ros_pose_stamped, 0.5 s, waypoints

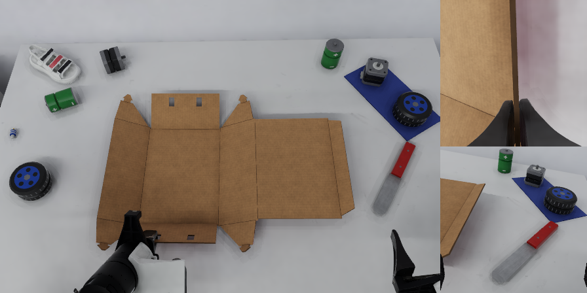R 174 -288 141, 96 5 -28, 9 -99 14, 88. L 200 138 45, 66 -15 -73, -74 1 -67, 3. Camera 5 1 706, 49 2 -87, 1 -100 -2
right_pose: {position: {x: 0.1743, y: -0.2885, z: 0.1412}, orientation: {x: 0.797, y: 0.077, z: 0.599, w: 0.028}}
right_gripper: {position: 0.0884}
left_pose: {position: {x: 0.2001, y: 0.1384, z: 0.0450}, orientation: {x: -0.637, y: 0.679, z: -0.302, w: 0.204}}
left_gripper: {position: 0.0025}

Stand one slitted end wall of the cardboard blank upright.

left_pose: {position: {x: 0.2016, y: 0.1371, z: 0.0501}, orientation: {x: -0.647, y: 0.687, z: -0.279, w: 0.178}}
left_gripper: {position: 0.0000}
